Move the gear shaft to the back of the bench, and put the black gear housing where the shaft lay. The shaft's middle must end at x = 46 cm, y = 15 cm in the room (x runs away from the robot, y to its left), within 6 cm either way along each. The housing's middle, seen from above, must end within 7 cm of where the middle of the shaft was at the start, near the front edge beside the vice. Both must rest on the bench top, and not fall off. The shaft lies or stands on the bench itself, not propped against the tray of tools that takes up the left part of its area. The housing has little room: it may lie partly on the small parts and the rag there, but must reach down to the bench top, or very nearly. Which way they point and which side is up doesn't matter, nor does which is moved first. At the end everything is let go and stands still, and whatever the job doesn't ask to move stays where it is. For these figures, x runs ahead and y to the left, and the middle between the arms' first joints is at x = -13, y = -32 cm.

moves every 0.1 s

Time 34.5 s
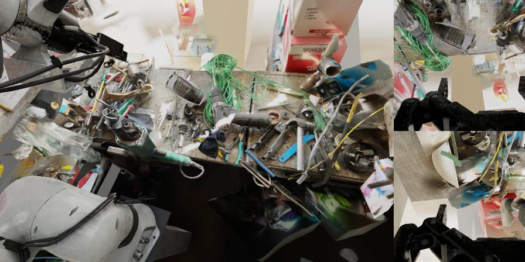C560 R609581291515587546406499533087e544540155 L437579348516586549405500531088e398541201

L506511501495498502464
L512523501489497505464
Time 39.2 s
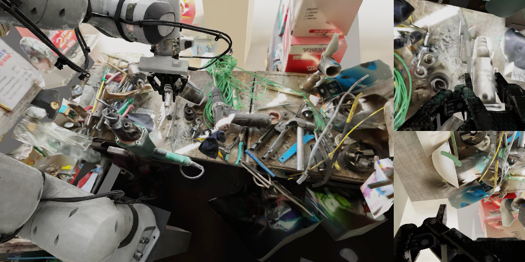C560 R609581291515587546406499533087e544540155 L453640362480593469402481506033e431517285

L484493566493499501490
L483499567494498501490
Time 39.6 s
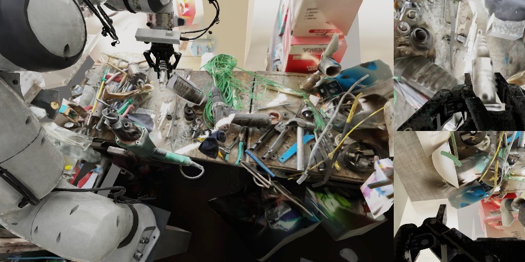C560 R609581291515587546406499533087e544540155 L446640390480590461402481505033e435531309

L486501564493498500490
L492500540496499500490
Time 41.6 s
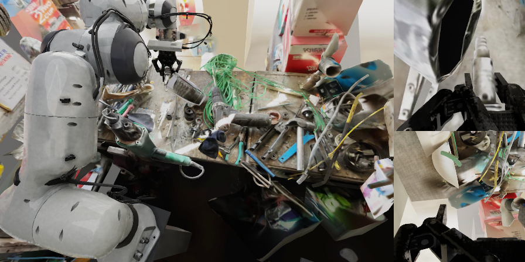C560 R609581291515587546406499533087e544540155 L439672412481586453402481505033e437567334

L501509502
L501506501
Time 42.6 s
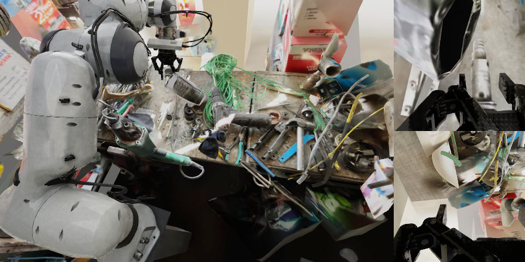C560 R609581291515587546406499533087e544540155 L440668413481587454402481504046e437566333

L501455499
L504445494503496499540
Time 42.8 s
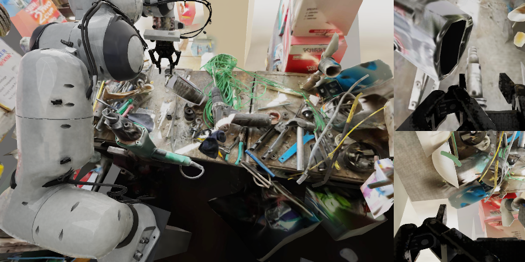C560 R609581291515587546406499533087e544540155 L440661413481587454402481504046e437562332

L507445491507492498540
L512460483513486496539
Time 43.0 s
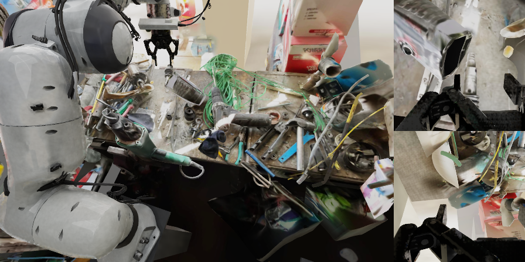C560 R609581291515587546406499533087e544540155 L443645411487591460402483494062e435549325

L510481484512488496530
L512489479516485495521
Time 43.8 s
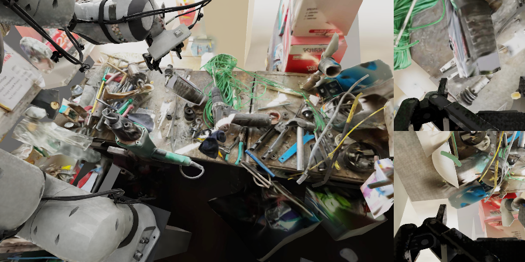C560 R609581291515587546406499533087e544540155 L456637394505599515423513437088e429516284

L511514482514485502500
L505512488510488503500
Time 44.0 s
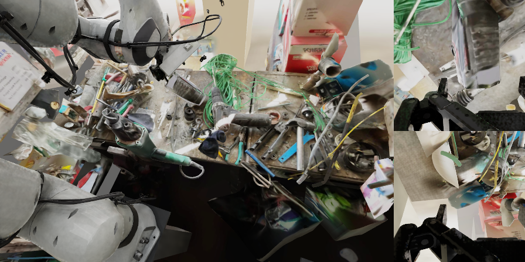C560 R609581291515587546406499533087e544540155 L458640390501597524430518431088e428515280

L506507490510487502500
L511510483512487502500
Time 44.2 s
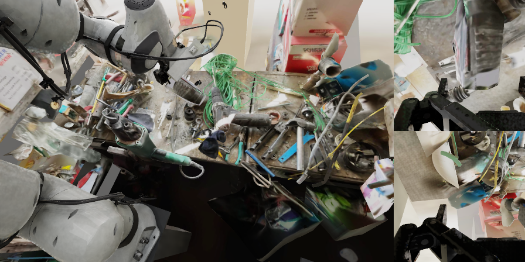C560 R609581291515587546406499533087e544540155 L460641388497595531437523426088e428515279

L510511482511488502500
L502505492507493502500
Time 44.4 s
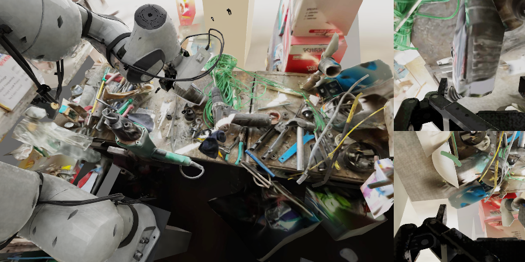C560 R609581291515587546406499533087e544540155 L462643385493593537442527423088e428515278

L501502498503498501500
hold
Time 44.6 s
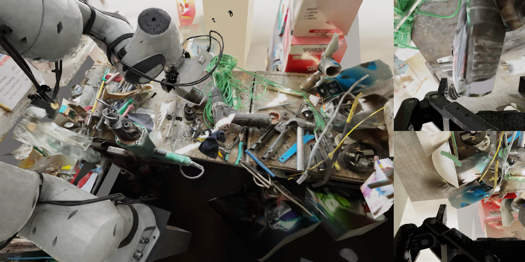C560 R609581291515587546406499533087e544540155 L462643385492592538443528423088e428515278

hold
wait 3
L499511503499500500500
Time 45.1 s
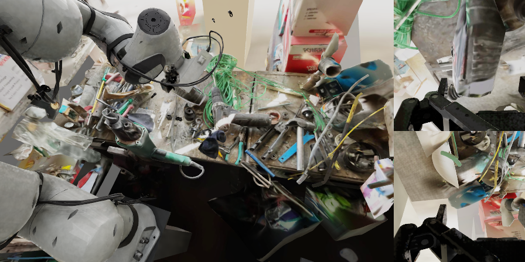C560 R609581291515587546406499533087e544540155 L462644385492592538443527423088e428515279

L498520507498500500500
L498530513497500500500
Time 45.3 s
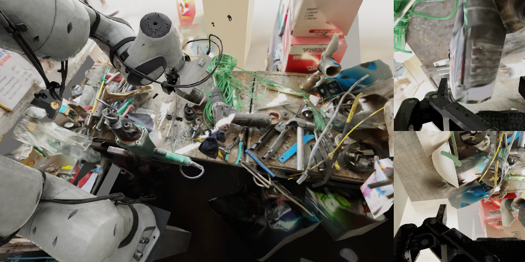C560 R609581291515587546406499533087e544540155 L461649387492593536443526422088e430517283

L498532516497501501500
L498528513
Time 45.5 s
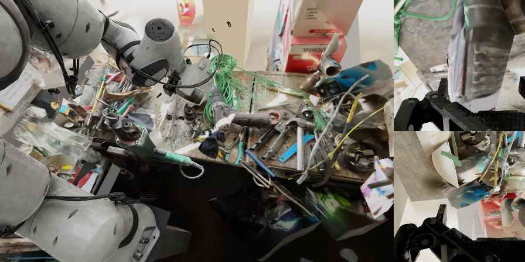C560 R609581291515587546406499533087e544540155 L461656389492594534442523422088e432519290

L499523511
L498516507
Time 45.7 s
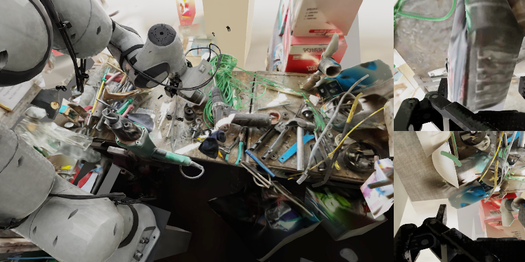C560 R609581291515587546406499533087e544540155 L460660391492594534442523422088e434522294

L499514507
L500508504500500500460
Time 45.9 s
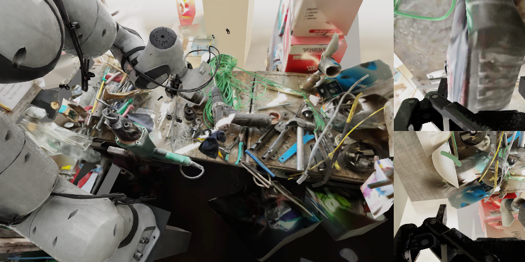C560 R609581291515587546406499533087e544540155 L460663392492594534442523422087e435523297

L500503502500500500460
L500499501500500500460
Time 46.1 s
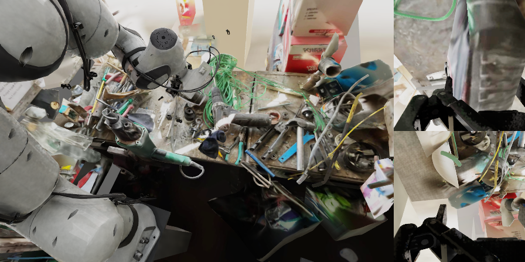C560 R609581291515587546406499533087e544540155 L460663393492594534442523422073e435523297

L500499500500500500460
L499500499499500500460
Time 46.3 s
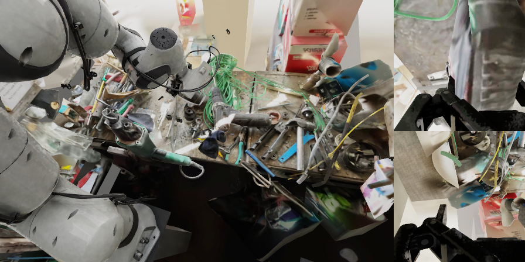C560 R609581291515587546406499533087e544540155 L460663393492594534442524422070e435523297

L499500499499500500460
L499500499500499500460
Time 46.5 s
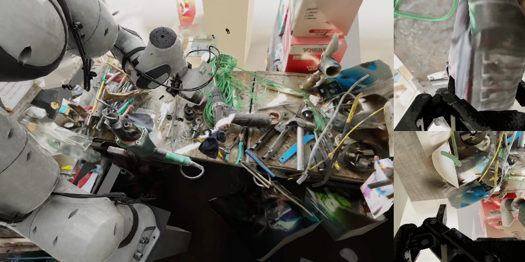C560 R609581291515587546406499533087e544540155 L460663393493594534442523422070e435523298

hold
L499489498
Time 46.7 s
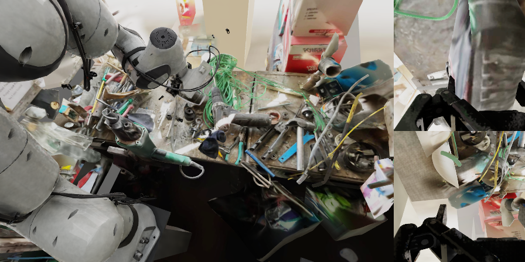C560 R609581291515587546406499533087e544540155 L460663393492594534443524422069e435523297

L499477498
L498462496499500501460
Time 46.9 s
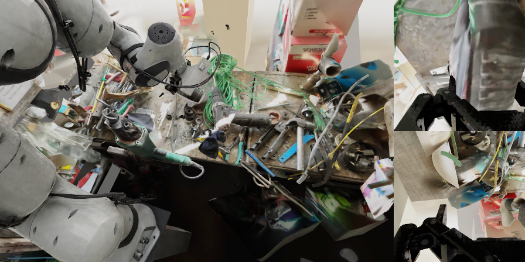C560 R609581291515587546406499533087e544540155 L460657393492594534443524422068e433521293

L498456494499501501460
L498461480494505505460
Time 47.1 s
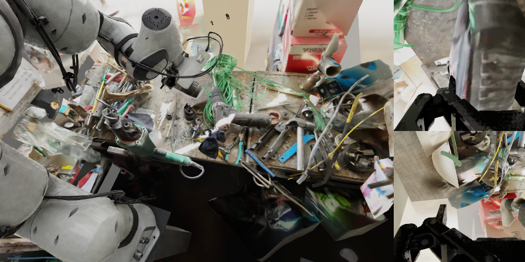C560 R609581291515587546406499533087e544540155 L459648391491594533440521423068e431518286

L498468467489508510490
L498478450482512516490
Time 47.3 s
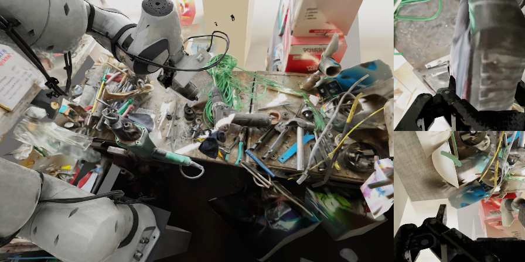C560 R609581291515587546406499533087e544540155 L459643382484596524433507426068e429515279

L499484444479515519490
L498495442480514519490
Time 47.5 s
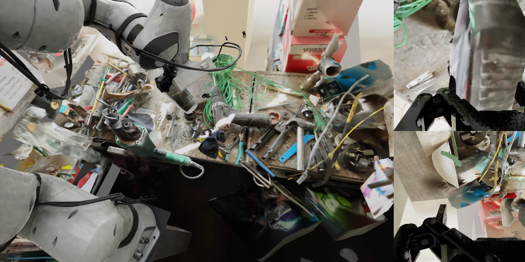C560 R609581291515587546406499533087e544540155 L458641370472595511425486435068e429514274

L498498446483513519490
L496506448486512518490
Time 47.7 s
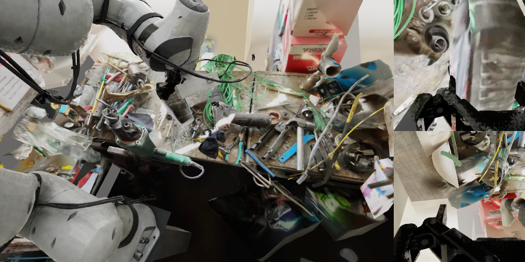C560 R609581291515587546406499533087e544540155 L458642358460592502423468445068e430514273

L497509450488511518490
L498521469493507511490
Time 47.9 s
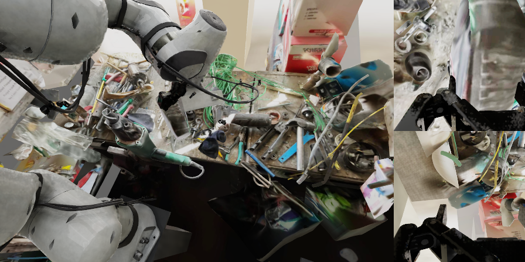C560 R609581291515587546406499533087e544540155 L458645348450587498423455454068e432514273

L498531486497503506490
L497530500
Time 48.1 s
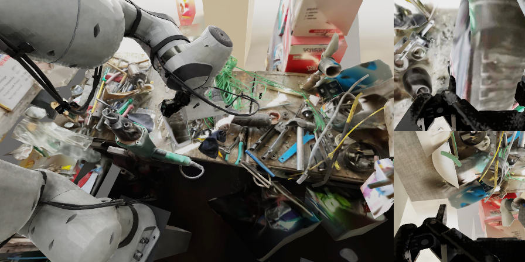C560 R609581291515587546406499533087e544540155 L457652346448585497424452457068e435515277

L498523500
L501507502
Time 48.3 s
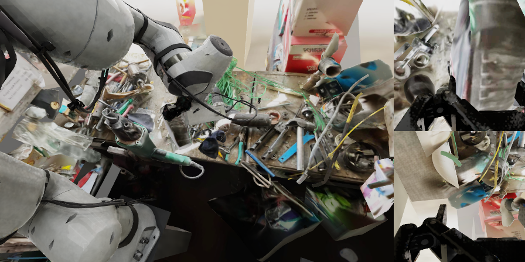C560 R609581291515587546406499533087e544540155 L457656346448585497424452457068e437516280

hold
L499497502
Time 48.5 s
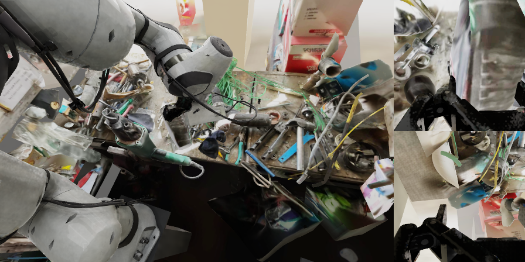C560 R609581291515587546406499533087e544540155 L457656346448585498424452457068e437517280

L499497502
L499498501
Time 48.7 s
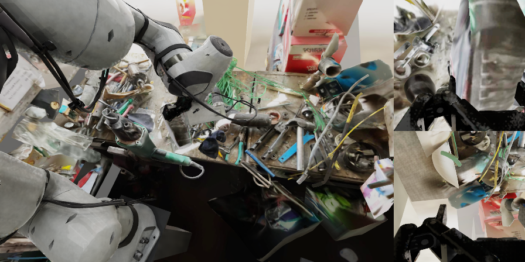C560 R609581291515587546406499533087e544540155 L457656346447585498424452457068e437517280

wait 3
L499507500
L500516500
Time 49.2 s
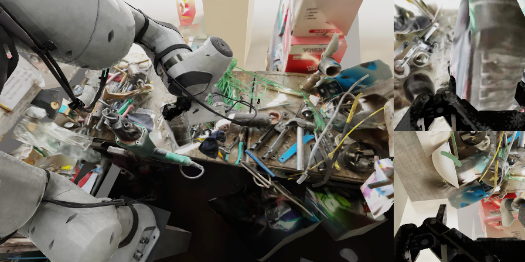C560 R609581291515587546406499533087e544540155 L457657346447585498424452456068e437517281

L501521501
L501519502
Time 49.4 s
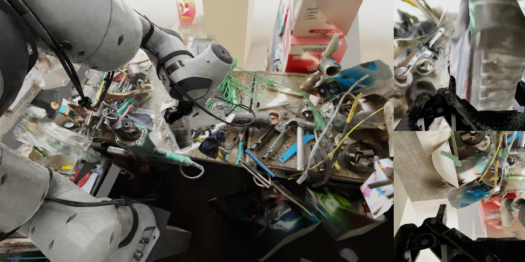C560 R609581291515587546406499533087e544540155 L457661346447585498424452457068e439518284

L500512502
L500510501
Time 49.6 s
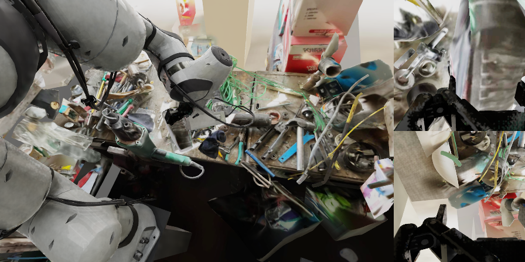C560 R609581291515587546406499533087e544540155 L457663346447585498424452457068e440519285

L501507500
L501503500
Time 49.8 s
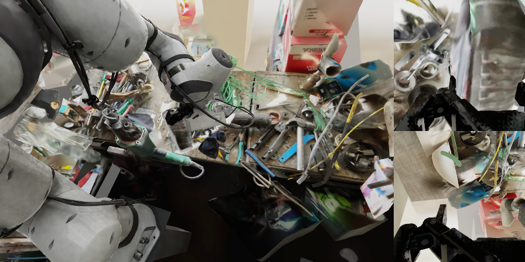C560 R609581291515587546406499533087e544540155 L457664346447585498424452456068e440519286

L500502500
L500502500
L500502500
L500502500
L500502500
L500502500
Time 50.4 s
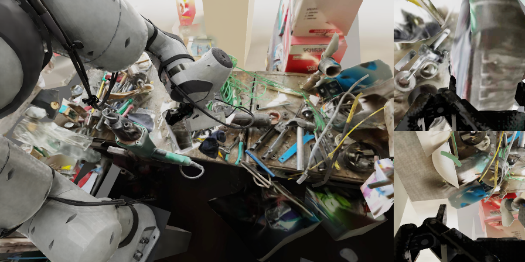C560 R609581291515587546406499533087e544540155 L457664346447585498424452456067e440519286

L501502500499501499521
L501501500499501499521
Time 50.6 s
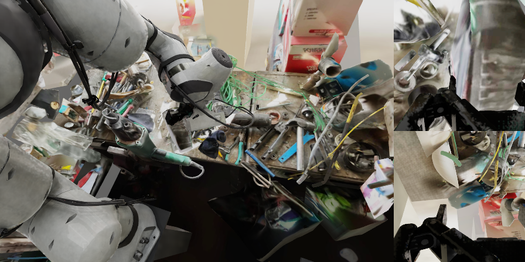C560 R609581291515587546406499533087e544540155 L457664346447585498424452457071e440519286

L504495500500500499521
L507489499500500500513
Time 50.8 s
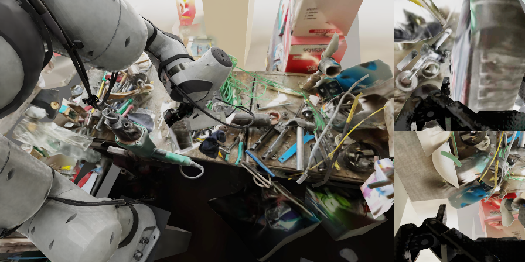C560 R609581291515587546406499533087e544540155 L458663347448585498423452457085e440519286

L515475499500500501505
L521466498
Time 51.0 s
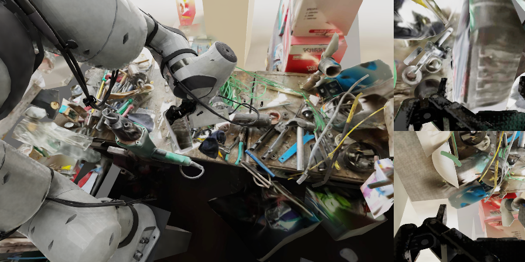C560 R609581291515587546406499533087e544540155 L461658347447585499424452457088e439518283

L524460501
L523462502
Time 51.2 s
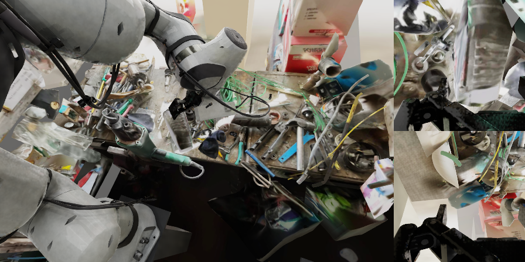C560 R609581291515587546406499533087e544540155 L466650348447585499424452457088e439517280

L524463510
L526463517
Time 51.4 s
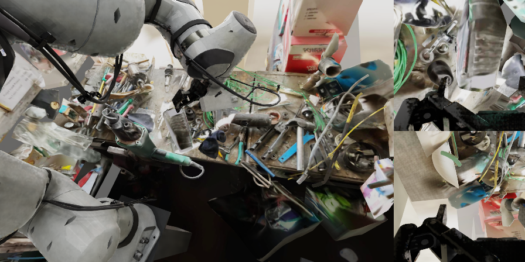C560 R609581291515587546406499533087e544540155 L471642350447585499423452457088e439517279

L525465525
L524471527
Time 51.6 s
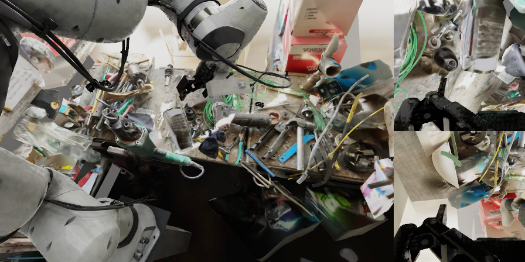C560 R609581291515587546406499533087e544540155 L476635356447585499424452457088e440518281

L519480521
L513485513
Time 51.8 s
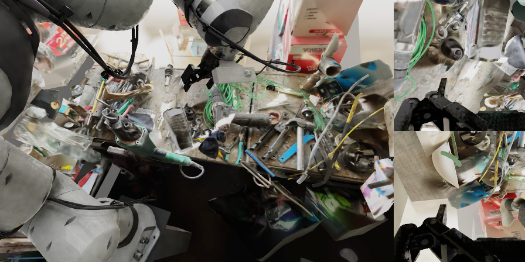C560 R609581291515587546406499533087e544540155 L480632361447585499424452457088e442519284

L506492504
L502497500
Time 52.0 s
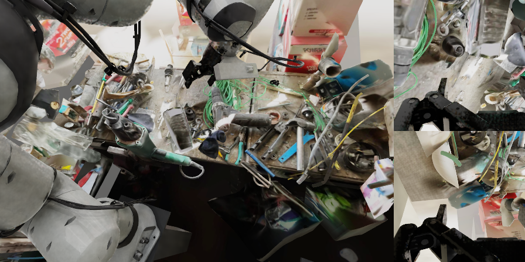C560 R609581291515587546406499533087e544540155 L481630362447585499424452457088e443519284

L501500498
L501500498
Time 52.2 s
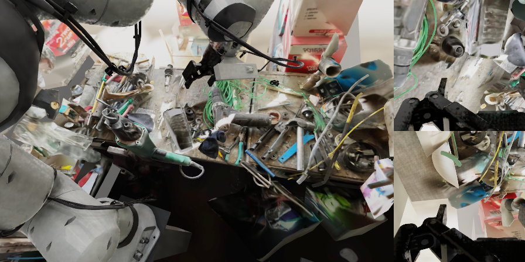C560 R609581291515587546406499533087e544540155 L481631362447585498424452457088e443519284

L501499498
L501499498
L501499498
L501499498
L501499499
